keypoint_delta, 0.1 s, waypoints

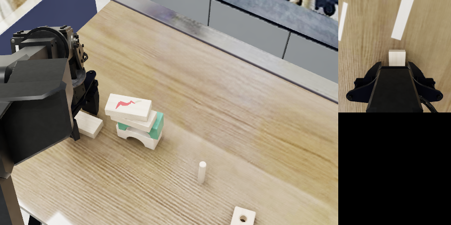R -130 562 390, -1 100 -1, 43 1 90, 46. Camera 584, 0 81 58, 100 0 0

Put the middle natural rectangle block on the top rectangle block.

R521425489497502503500498512
